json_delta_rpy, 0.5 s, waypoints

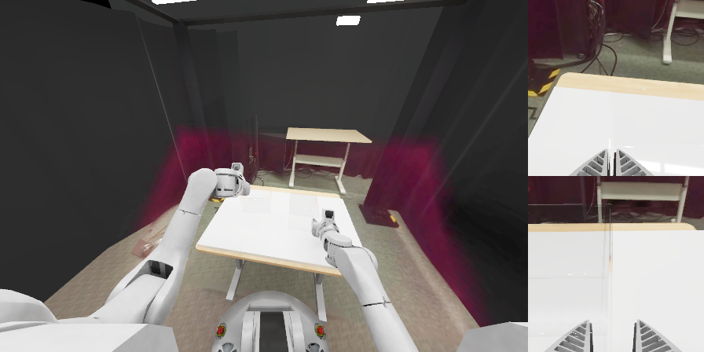R 453 -253 62, 83 -17 -53, -20 -98 0, 33. L 537 135 207, 78 -4 -62, -5 -100 0, 3. Base. Camera -117 27 664, 87 0 -50, 0 -100 0

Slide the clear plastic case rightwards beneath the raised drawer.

{"right": {"position": {"x": -59.2, "y": 7.8, "z": 19.4}, "rotation": {"roll": 0.2, "pitch": -0.1, "yaw": 0.0}, "grip": 0.30}, "left": {"position": {"x": 10.1, "y": -93.8, "z": -0.8}, "rotation": {"roll": 0.1, "pitch": 0.1, "yaw": -3.6}, "grip": 0.00}}
